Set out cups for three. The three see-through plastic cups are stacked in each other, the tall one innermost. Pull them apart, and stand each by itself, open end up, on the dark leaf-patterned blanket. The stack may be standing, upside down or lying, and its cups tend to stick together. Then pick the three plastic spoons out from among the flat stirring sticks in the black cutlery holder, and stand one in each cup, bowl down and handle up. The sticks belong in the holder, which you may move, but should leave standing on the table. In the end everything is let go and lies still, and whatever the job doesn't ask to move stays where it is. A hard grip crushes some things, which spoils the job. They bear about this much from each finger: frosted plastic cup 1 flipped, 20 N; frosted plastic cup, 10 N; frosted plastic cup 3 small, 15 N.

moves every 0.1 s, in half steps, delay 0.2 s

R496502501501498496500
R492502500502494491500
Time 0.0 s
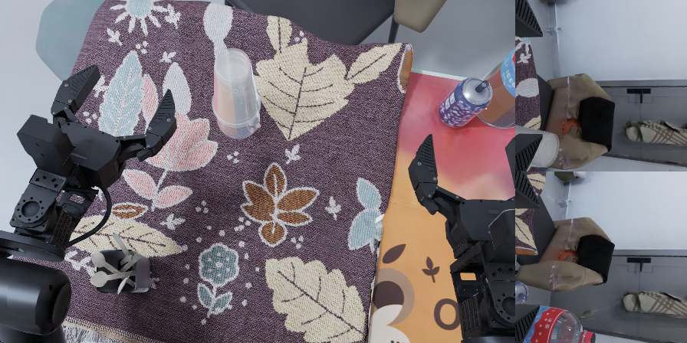C575 R575661308505527596600498495108e563690181 L460662330533524591594500466108e424694208

R483508498502486483500
R477512500502482475500e582470450
R473518499500480469500e596460447
R468520498500476467500
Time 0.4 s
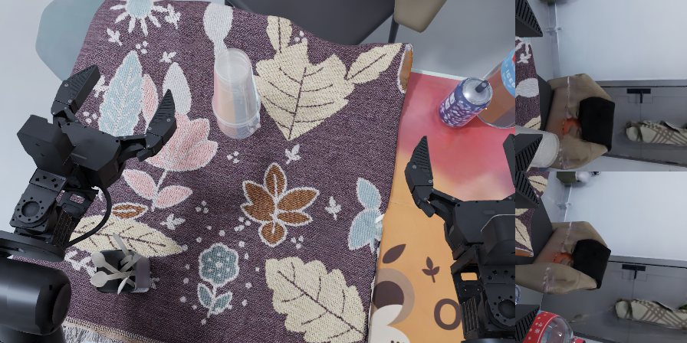C575 R572661309501524597599490501108e569688177 L460662330533524591594500466108e424694208

R467518498502476467500
R468520498502476467500
R465520499502476468500
R469518500502478468500
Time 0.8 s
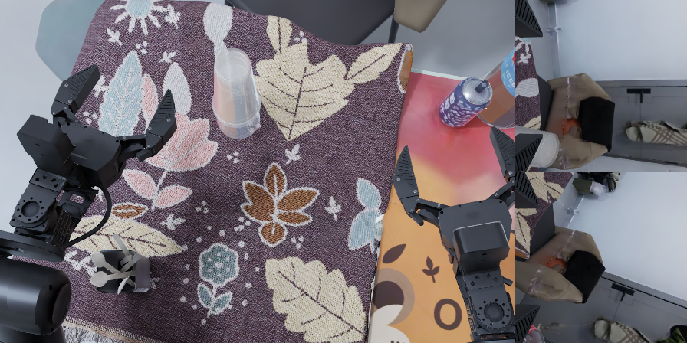C575 R566662309491522597593467516108e586679169 L460662330533524591594500466108e424694208

R467518498502476467500
R467516498504476466500
R469516500504476466500
R469518500502476467500
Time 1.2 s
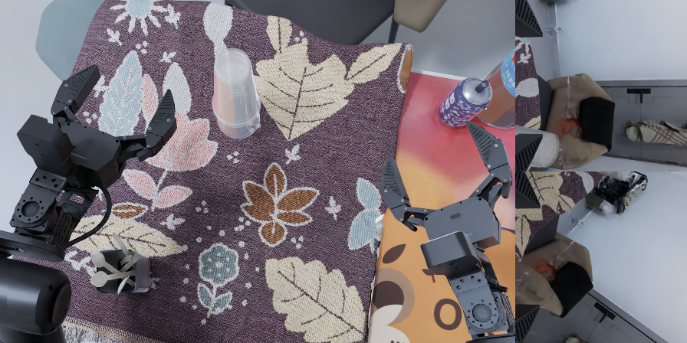C575 R559665309479522595576443530108e599669167 L460662330533524591594500466108e424694208

R469516500502476468500
R469512500504476468500
R469512500504478466500
R469512500504476466500
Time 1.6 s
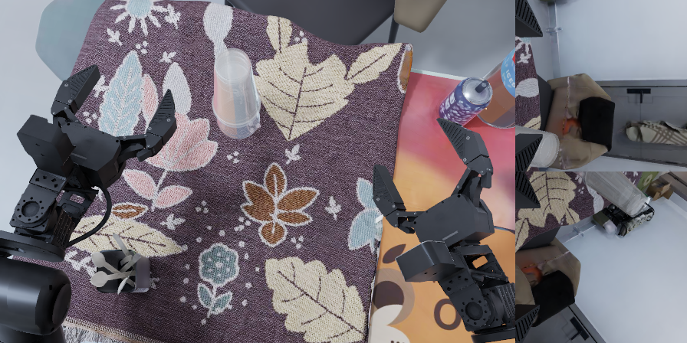C575 R553667309469525592558429539108e608661170 L460662330533524591594500466108e424694208

R467510500504476468500
R472510503504478468500
R468510502504476468500
R469508502506476466500
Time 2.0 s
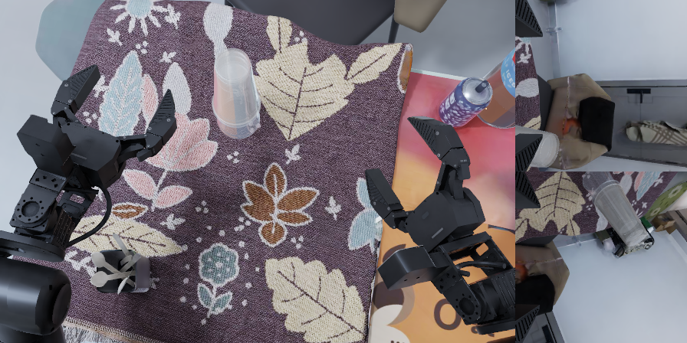C575 R546669309461531587533417544108e615653176 L460662330533524591594500466108e424694208

R471508501506476466500
R469508502504476468500
R470508504504478468500
R470504504506478467500
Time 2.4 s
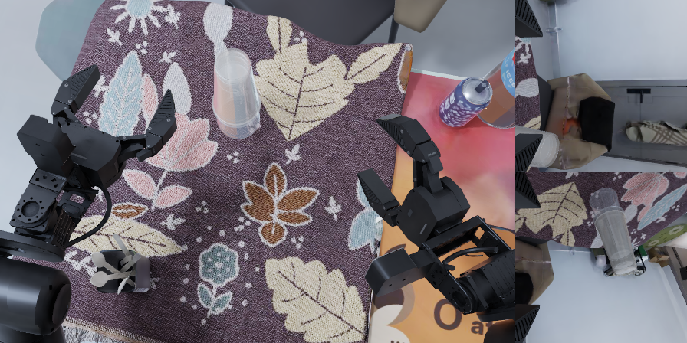C575 R540672308455539580504411545108e619647183 L460662330533524591594500466108e424694208

R466506505509480469500
R466508505512484468500
R459514502517492469500
R455518501519496468500
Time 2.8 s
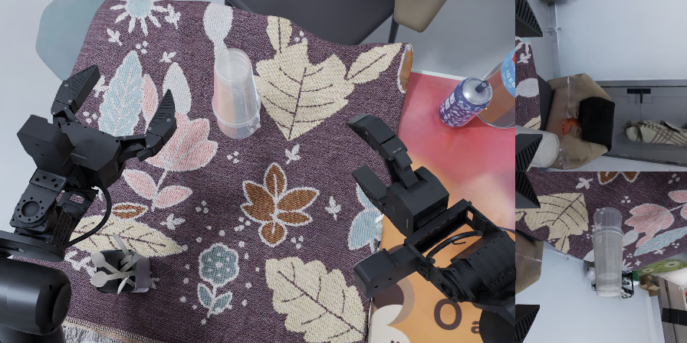C575 R534674309454546576475411539108e618649190 L460662330533524591594500466108e424694208

R446522497519496470500
R448522499521498470500
R448524497519498470500
R448524499519498470500
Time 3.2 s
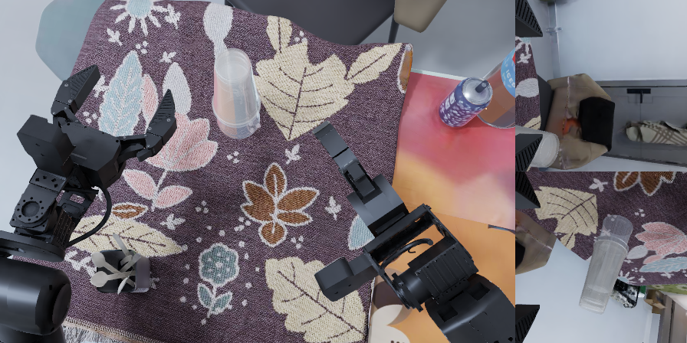C575 R525679310465544583450417524108e611659196 L460662330533524591594500466108e424694208

R449526501519498468500
R448528499519500468500
R448526499521500470500
R448528497521498468500
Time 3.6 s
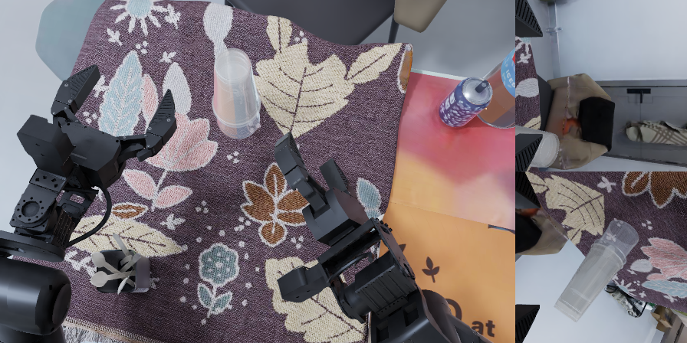C575 R516683310475538589431428512108e603669200 L460662330533524591594500466108e424694208

R450530498519498468500
R451526500519498468500
R452528500519498468500
R452526500521500468500
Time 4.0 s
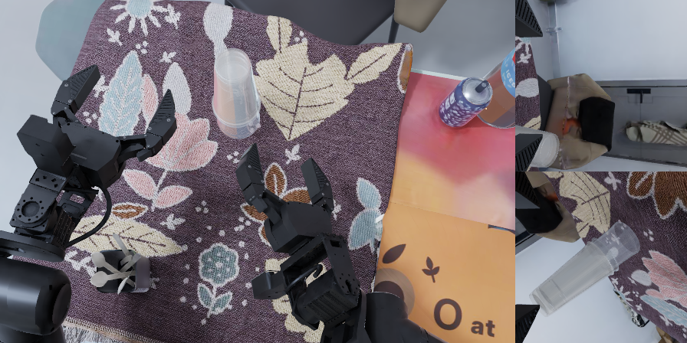C575 R508687310482530594418443503108e594675202 L460662330533524591594500466108e424694208

R452528500520500466500
R451528500518498466500
R462520512521498468500
R471514522521500468500
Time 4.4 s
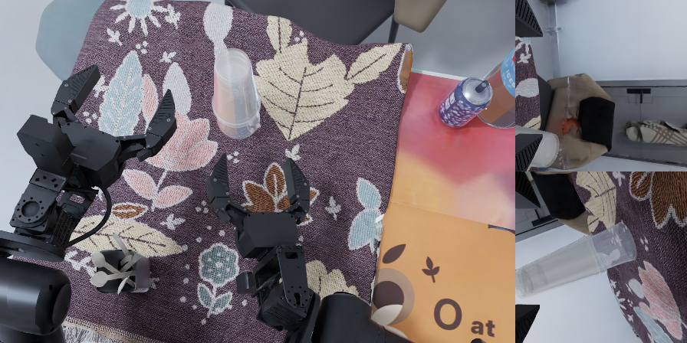C575 R499692311488518598406465495108e585680206 L460662330533524591594500466108e424694208

R486508516512500481500
R492502517507500488500
R497500521511500485500
R495500522511500485500
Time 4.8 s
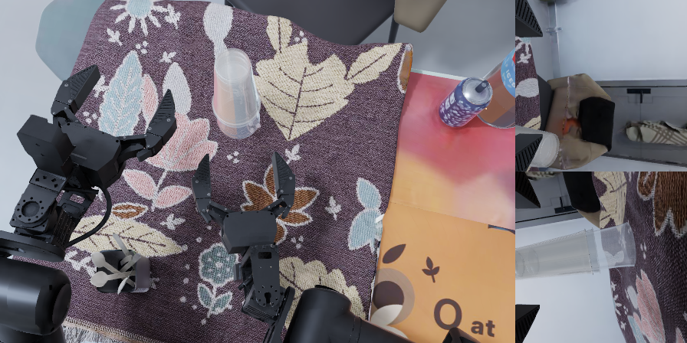C575 R494694314491509599402484492108e579682210 L460662330533524591594500466108e424694208

R496500517507500488500
R495498514504498493500
R497498513506498492500
R497500513506500490500
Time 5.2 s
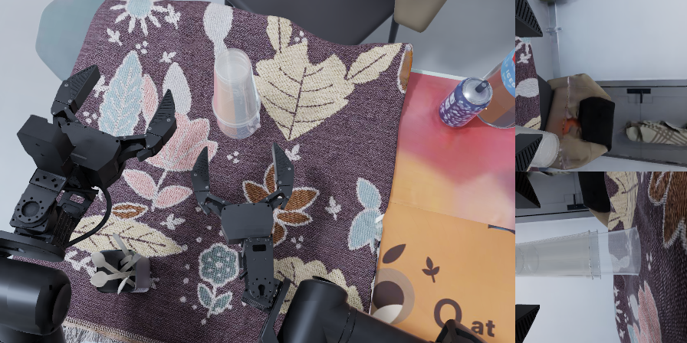C575 R494694318491504600401492492108e578682212 L460662330533524591594500466108e424694208

R495500514506500490500
R496498509504500493500
R499500504
R499500502
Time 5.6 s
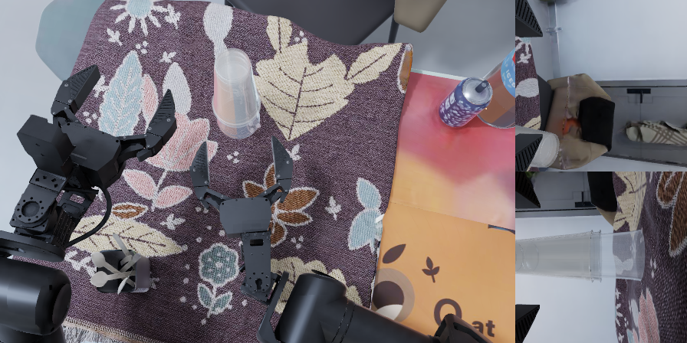C575 R494694320491501600400499491108e577681214 L460662330533524591594500466108e424694208

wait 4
R501496510502500500495
R501494520502500500495
R499490546502500500492
R499488560500500500492
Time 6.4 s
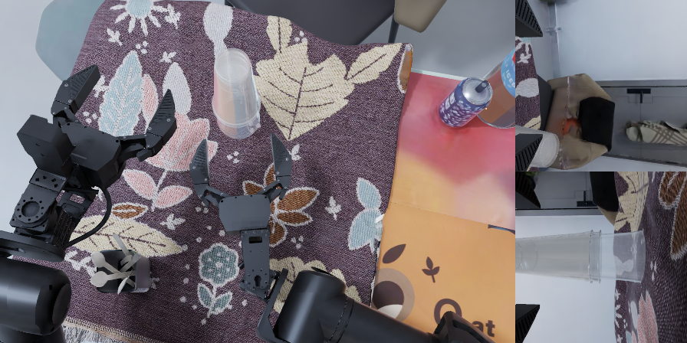C575 R493694322491500600400500491107e576681215 L460662330533524591594500466108e424694208

R501490543500502500492
R501494537500502500492
R497502538500500500492
R500498541500500502492
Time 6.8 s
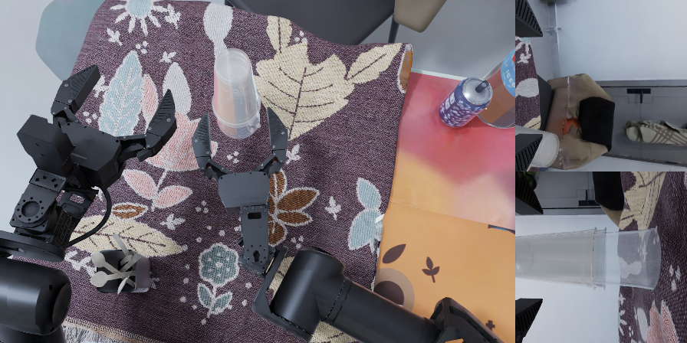C575 R493692331491500600400501491097e574680220 L460662330533524591594500466108e424694208

R499498529500500502492
R500498523500500500493
R499500521500500500495
R501500518
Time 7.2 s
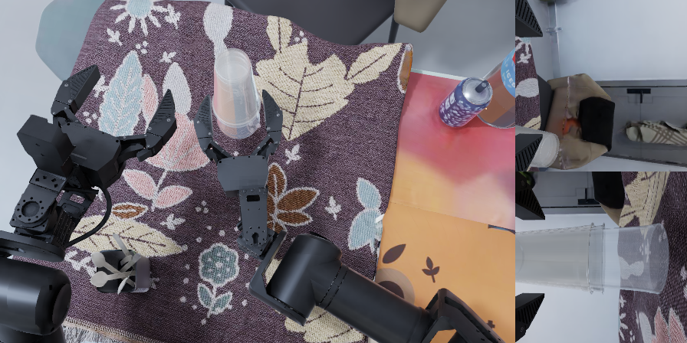C575 R492692337491499600400501491087e571680223 L460662330533524591594500466108e424694208

R500500516
R499498513
R501498510
R499500511
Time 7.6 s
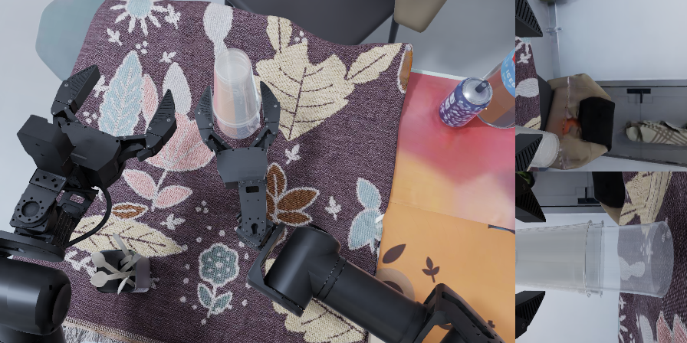C575 R492692341491499600400501491084e569679225 L460662330533524591594500466108e424694208

R500500508499500502495e502492514
R501498506500500502495e503490514
R503498503502500500492
R505504503500502498492
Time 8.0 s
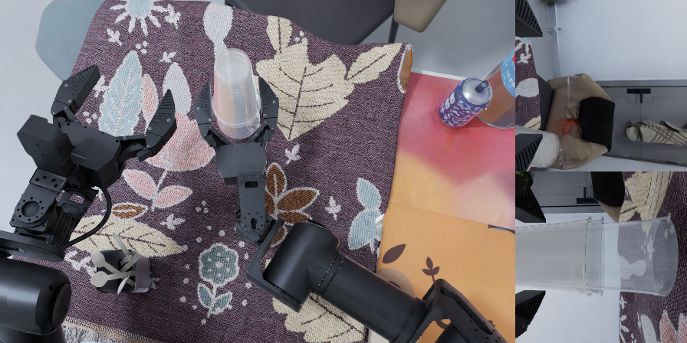C575 R492692342491499600400500491082e569678226 L460662330533524591594500466108e424694208

R503502503498502500492
R501502504498500500493
R500500502500500500495
hold
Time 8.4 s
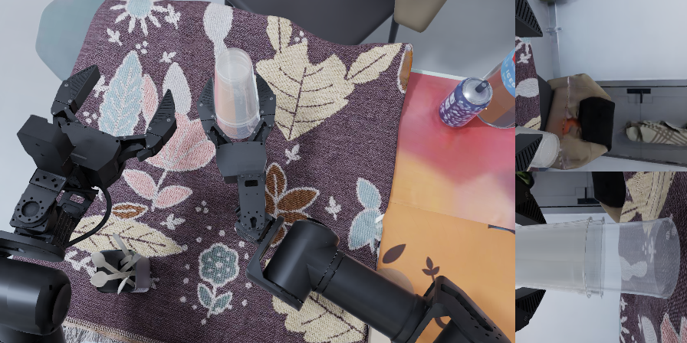C575 R492692342491499600400500491073e569678227 L460662330533524591594500466108e424694208

hold
R502500501500500500506
R507500504497500505500
R510498506494500510500
R522496513488500518500
R529494517484500525500 Le473496501
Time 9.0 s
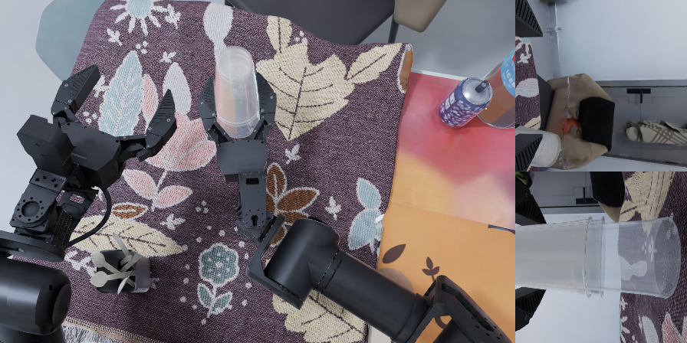C575 R493692343491501600400497491073e570677227 L460662330533524591594500466108e423694208

R539496523481502530500 Le467494500
R541498523479500532500 L492504502
R541502523479500532500
R541504525479502532500
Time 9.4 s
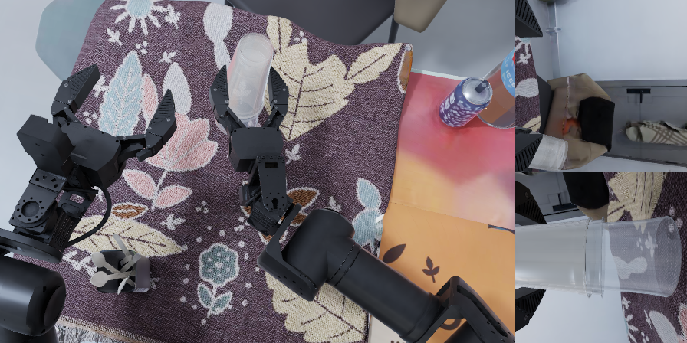C575 R499692347489513599403475492073e573677226 L459662331532524591594501467108e420693208

R536510522478502535500 Le466492503
R536512520480500534500 Le461490502
R534518518479500532500 L492502502
R535524518477502531500
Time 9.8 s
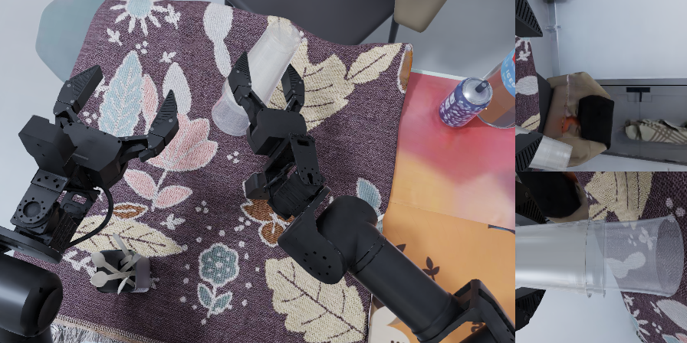C575 R505693352484525595413451498073e576676225 L460662330533524591594500466108e418693208

R531526517477502533500
R529528517479502532500 Le468490502
R526534514479502532500 Le461490502
R521536511479500532500 L494502501
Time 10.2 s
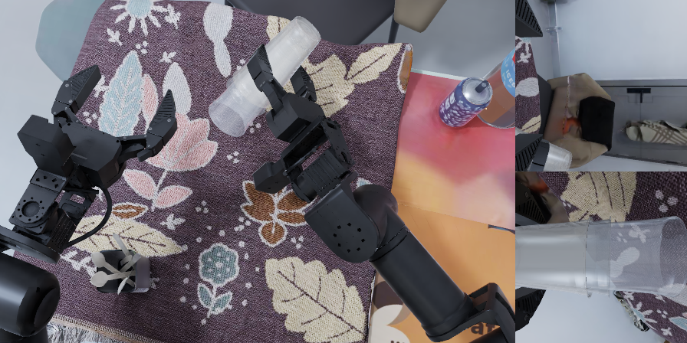C575 R510698355478535591425434507073e577676225 L460662330533524591594500466108e416693208

R515538509477500533500e505494505
R514540507477502533500
R511532501479502532500 Le471490501
R507528496479500532500 Le468488502
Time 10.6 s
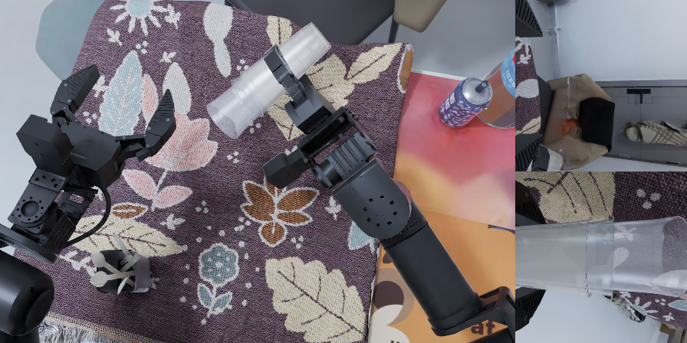C575 R513706357469543585443420519073e577675225 L460662330533524591594500466108e412691208

R499512482479500532500
R499500471479502532500
R494488462479500532500
R497484457479500532500
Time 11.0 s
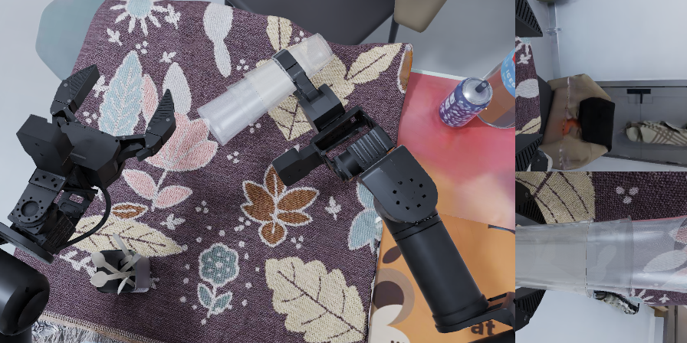C575 R513709353457547577465412534073e578676224 L459662330533524591594500466108e409690208

R497478455479500532500 L501500498e471488501
R494482454479500532500 L503500495500504500500e468488502
R494482454479500532500 L509504485499514504500
R494484452477500533500 L517502477497522505500
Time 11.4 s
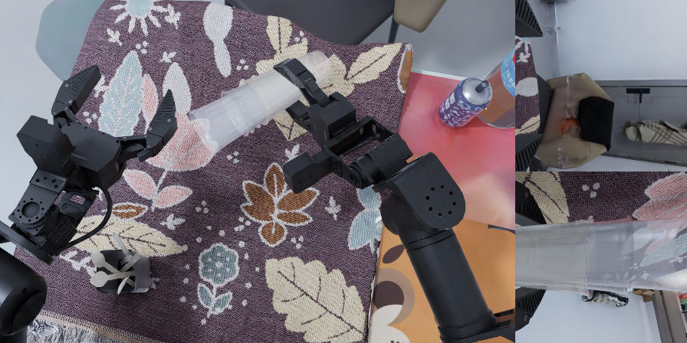C575 R512706346447547571484413546073e579678220 L460662330533524591594500466108e406689208

R493490450480502534500 L521500468496530507500
R495494448480502534500 L523500461496534509500
R493502442477500533500e510510456 L523500459496536509500
R494502444477500533500e510510458 L525502459496536509500
